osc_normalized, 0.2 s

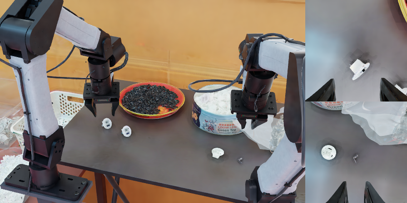R 228 -191 134, 33 6 -94, 17 -98 0, 21. L 284 227 58, 16 6 -99, 35 -94 0, 51. Camera -563 -185 648, 82 25 -51, 29 -96 0

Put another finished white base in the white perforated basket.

[0.000, 0.000, 0.000, 0.000, 0.000, 0.000, 0.55, 0.006, 0.000, -0.054, 0.000, 0.000, 0.000, -0.06]
